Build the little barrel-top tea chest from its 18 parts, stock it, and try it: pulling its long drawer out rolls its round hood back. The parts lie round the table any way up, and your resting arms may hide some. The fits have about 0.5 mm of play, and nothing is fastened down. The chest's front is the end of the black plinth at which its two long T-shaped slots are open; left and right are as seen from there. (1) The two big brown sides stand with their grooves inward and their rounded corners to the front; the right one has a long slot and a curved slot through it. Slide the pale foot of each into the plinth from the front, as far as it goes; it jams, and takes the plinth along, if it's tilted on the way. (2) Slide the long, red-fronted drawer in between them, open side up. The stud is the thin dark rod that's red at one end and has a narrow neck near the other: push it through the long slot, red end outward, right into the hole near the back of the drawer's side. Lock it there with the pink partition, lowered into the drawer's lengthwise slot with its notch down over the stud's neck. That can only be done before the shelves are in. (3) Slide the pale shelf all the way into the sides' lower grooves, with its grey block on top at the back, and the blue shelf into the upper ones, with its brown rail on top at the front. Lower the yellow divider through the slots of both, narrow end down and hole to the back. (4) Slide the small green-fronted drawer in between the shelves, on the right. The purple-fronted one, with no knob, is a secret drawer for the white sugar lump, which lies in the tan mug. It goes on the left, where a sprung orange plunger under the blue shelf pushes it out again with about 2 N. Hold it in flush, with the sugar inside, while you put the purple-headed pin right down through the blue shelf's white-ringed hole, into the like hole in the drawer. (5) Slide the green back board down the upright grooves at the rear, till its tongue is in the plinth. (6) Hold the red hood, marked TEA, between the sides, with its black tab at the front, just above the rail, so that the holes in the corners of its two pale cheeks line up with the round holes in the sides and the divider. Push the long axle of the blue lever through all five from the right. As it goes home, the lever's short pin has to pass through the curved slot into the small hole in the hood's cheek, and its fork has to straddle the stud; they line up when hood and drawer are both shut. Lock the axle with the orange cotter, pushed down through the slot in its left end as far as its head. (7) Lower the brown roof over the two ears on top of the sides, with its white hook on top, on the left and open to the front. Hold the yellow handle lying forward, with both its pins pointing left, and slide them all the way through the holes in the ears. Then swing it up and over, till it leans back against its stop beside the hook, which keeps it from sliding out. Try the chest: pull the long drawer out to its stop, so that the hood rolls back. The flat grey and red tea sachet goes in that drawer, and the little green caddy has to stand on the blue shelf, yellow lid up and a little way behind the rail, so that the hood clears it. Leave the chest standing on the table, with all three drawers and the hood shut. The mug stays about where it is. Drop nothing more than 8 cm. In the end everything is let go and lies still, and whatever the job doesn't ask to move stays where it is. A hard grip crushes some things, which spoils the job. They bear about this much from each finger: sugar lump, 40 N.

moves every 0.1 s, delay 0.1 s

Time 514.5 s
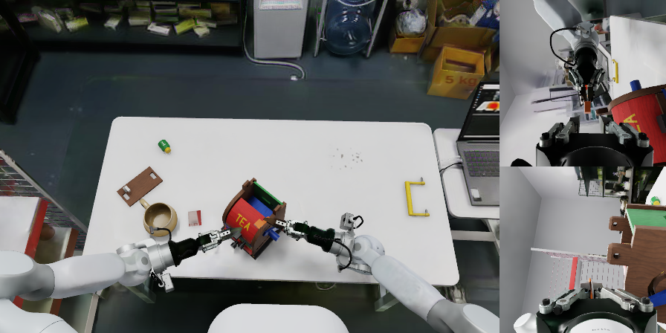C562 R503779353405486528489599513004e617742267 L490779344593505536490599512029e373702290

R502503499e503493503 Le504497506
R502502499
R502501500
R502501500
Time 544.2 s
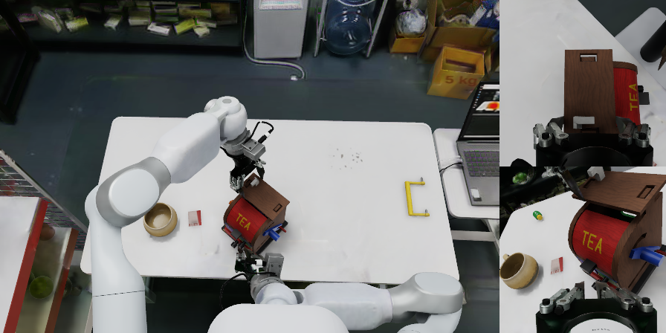C562 R488797338471571564593537501017e600744289 L497786379519597482432499426078e435679324

L499506501
L499505500
L500503499
L500501500
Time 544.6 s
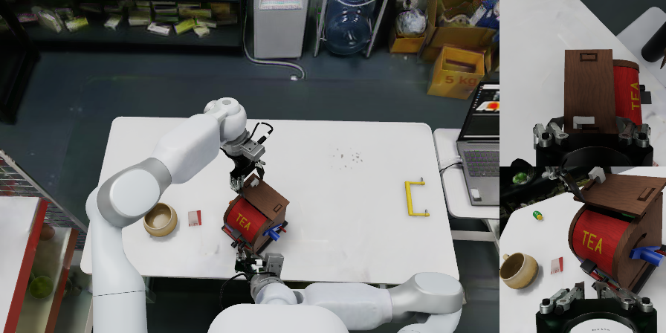C562 R488797338471571564593537501017e600744289 L497788379519596482433500426078e435680324

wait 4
L499504500
L499507500
L499505499
L499504499
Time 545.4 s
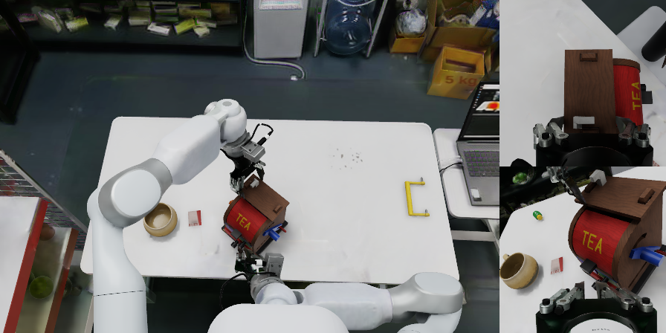C562 R488797338471571564593537501017e600744289 L497789379519597482433500426078e435681324

L499505500
L499506500e497510501
L499505499e496510501
L501504499
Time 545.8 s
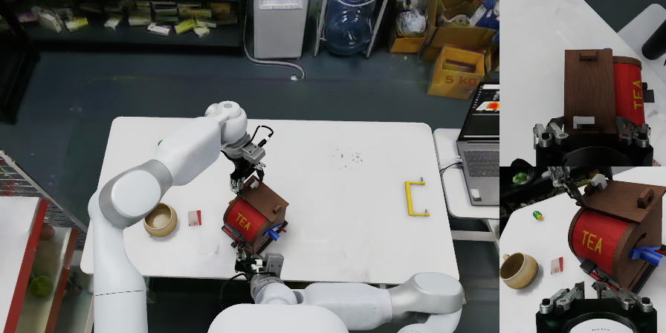C562 R488797338471571564593537501017e600744289 L497791379519597482432500426078e435682325

L500503499
L500502499
hold
hold
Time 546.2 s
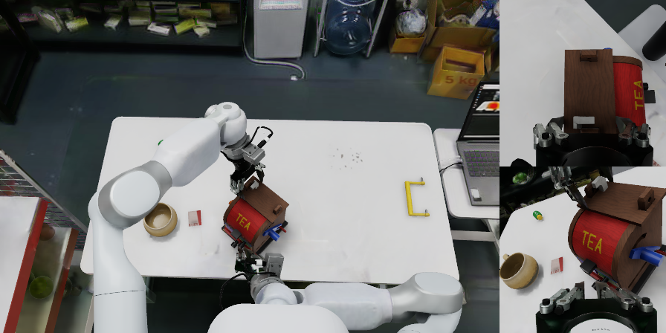C562 R488797338471571564593537501017e600744289 L497792379519597482433500426078e435684325

hold
L499501500499500500514
L500501500499500500512
L500501500500500500510
hold
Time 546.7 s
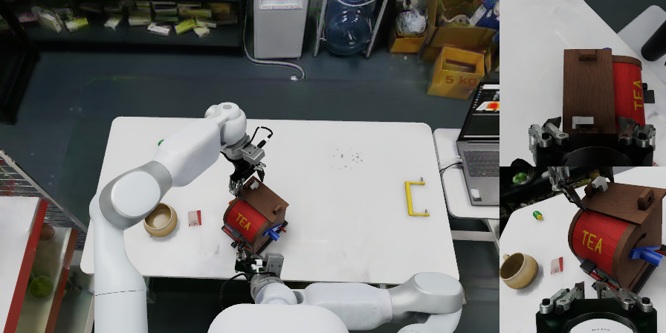C562 R488797338471571564593537501017e600744289 L497793379519596481433499426087e435684325

L499498501
L499498502
L499499501
hold
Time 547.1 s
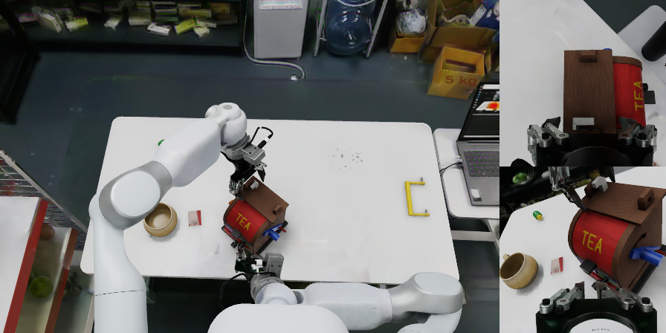C562 R488797338471571564593537501017e600744289 L497792379519596482433499426088e435684325

hold
L499497501
L499495501
L499492501
L499491502
L498485503
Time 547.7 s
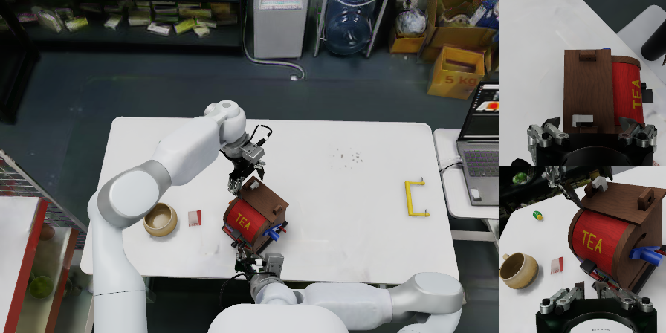C562 R488797338471571564593537501017e600744289 L496790379519597482433499426088e434683325

L497480504
L497476506
L497476506
L499486503
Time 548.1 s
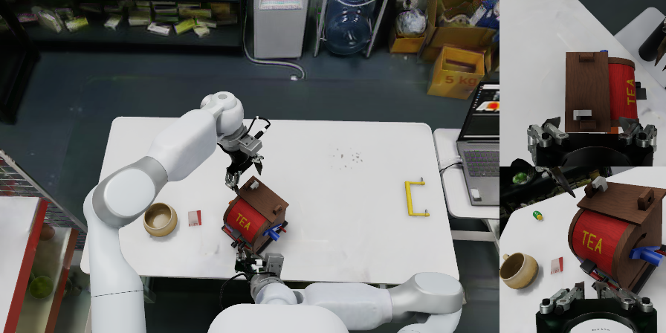C562 R488797338471571564593537501017e600744289 L495783380518596481433499426088e433680324

L500495502
hold
hold
R514499504500501499518
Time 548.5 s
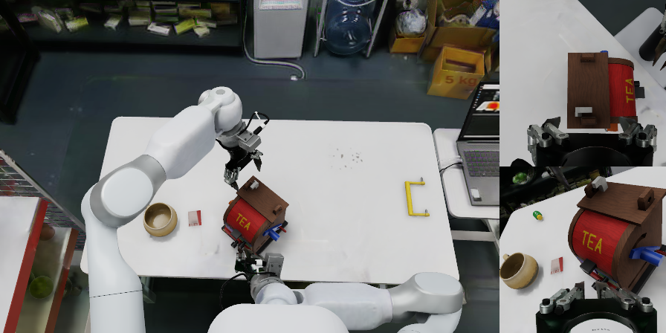C562 R488797338471571564593537501017e602743288 L494780381519597482433499426088e433679324

R529499508500501498518
R537498512501501497512
R523497508
R522498507501500498500
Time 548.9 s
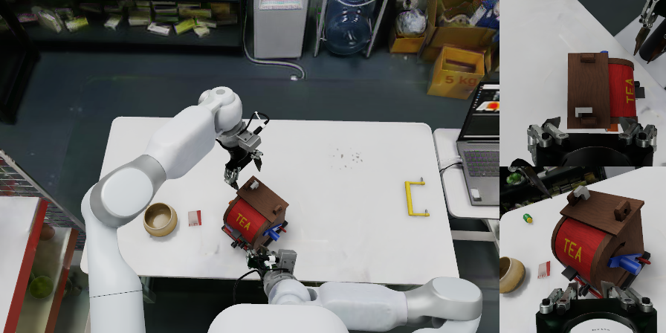C562 R499798341474571565594534500034e609739283 L495780381519597482433499426088e433679324

R528498508501500498500
R537498512501502497500
R522498507
R522498507500500498500e514493483
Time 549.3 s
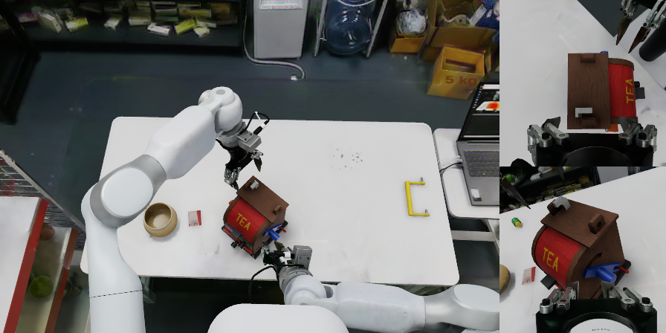C562 R509798344476572566595531500034e616734278 L495780381519596482433499426088e433679324

R529499509500500498500e519490478
R538500511501502498500
R523501506
R523501506500501498500
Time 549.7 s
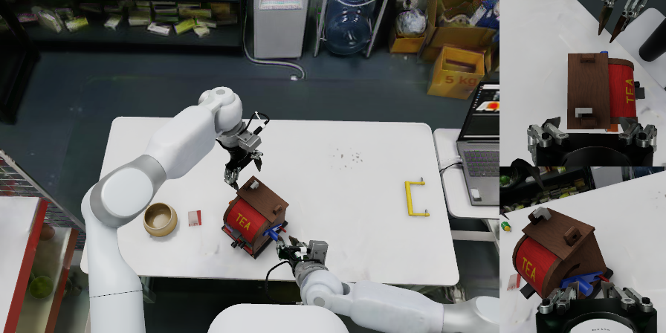C562 R521797347479572566596528500034e623728270 L495780381519596482433499426088e433679324

R529501509500500497500
R539501513501501496500
R524500509
R524501508501502498500
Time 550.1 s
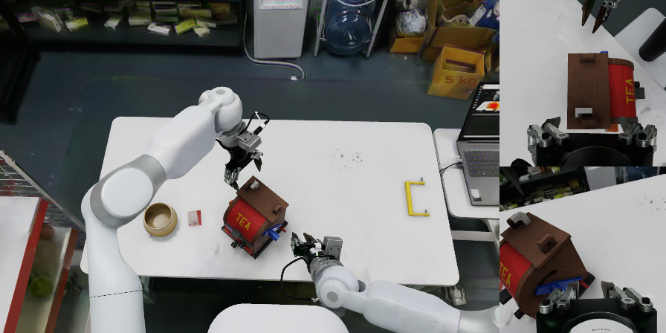C562 R531798349481573566597525500034e627723265 L495780381519596482433499426088e433679324

R530501509
R539502512501501497500
R526501509501501497500e506495486
R524502509e505497487
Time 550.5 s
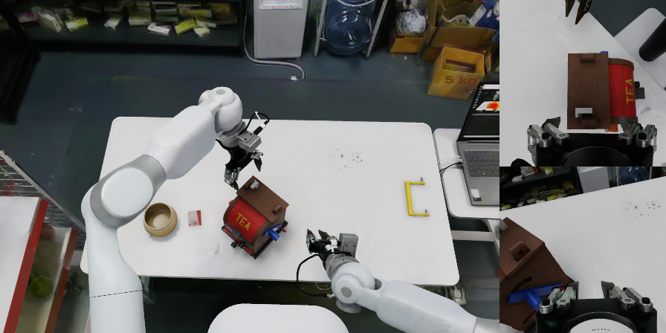C562 R543799353484572567598522499034e631718258 L495780381519596482433499426088e433679324

R530505508500501498500
R540506511500502496500
R523503507
R525503508501501498500
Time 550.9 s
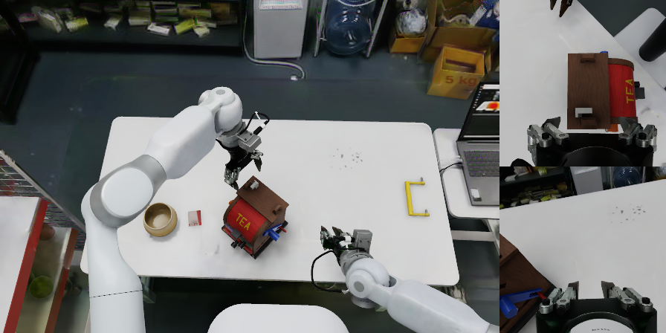C562 R553801355486573567598520499034e632716253 L495780381519596482433499426088e433679324

R529504510501500497500
R539507512501502496500
R524503508
R525505506500501498500
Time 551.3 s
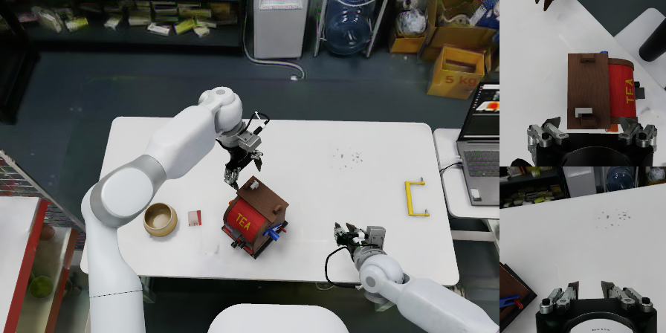C562 R565803359490573568599516498034e634712250 L495780381519596482433499426088e433679324

R529508508500500498500
R539510510501501496500
R525507505
R524508504500501498500
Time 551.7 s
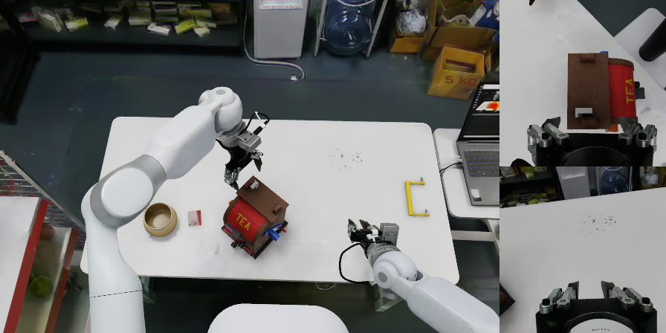C562 R576805362492572569599513498034e634710247 L495780381519596482433499426088e433679324

R529510507500501498500
R539513508500502496500
R525509504
R524510504e500504495
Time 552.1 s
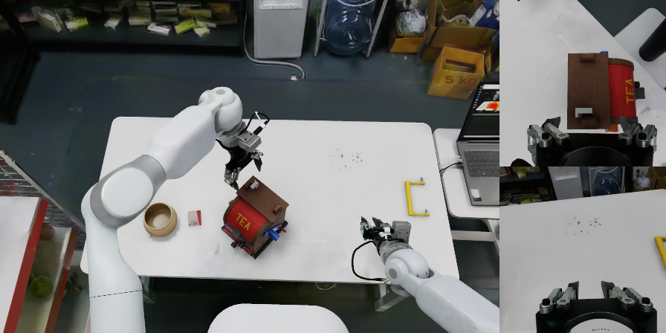C562 R587808365495572569599510497034e635710246 L495780381519596482433499426088e433679324

R529512507500500498500e500504495
R538513509500502496500
R523507505
R522508506
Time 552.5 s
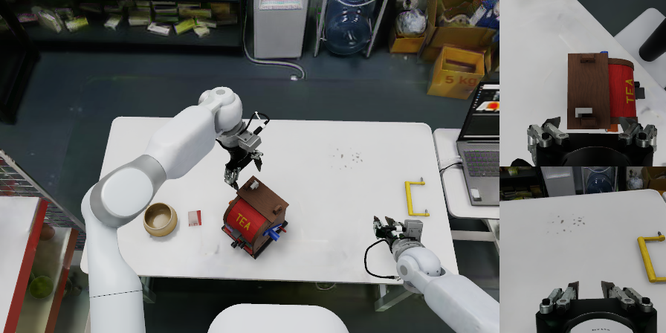C562 R598813367498572569600507496034e635711245 L495780381519596482433499426088e433679324

R527511508501500498500
R538514509501501496500
R521511504
R523511504499501498500
